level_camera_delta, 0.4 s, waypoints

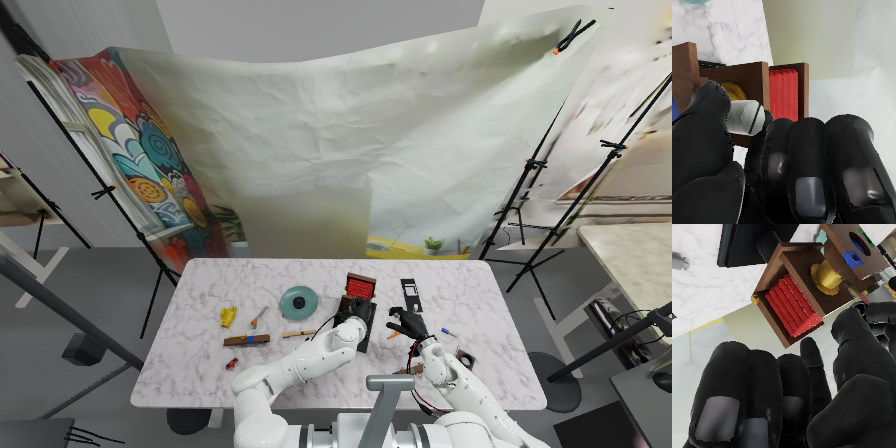R 212 1076 521, -94 19 29, -29 1 -96, 26, tips 18 -136 207, 31 -155 193, 12 -122 113, 25 -126 115, 25 -115 98. L 67 1074 567, -47 74 48, 69 -3 72, 34, tips -17 145 192, -6 180 196, -9 130 109, -4 127 98, 8 126 85. Camera 1320, 0 73 69, 100 -1 0

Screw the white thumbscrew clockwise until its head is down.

R500500500500500500502t501500500i500501499l500500500 L502502498499449499503t500500500i500500500
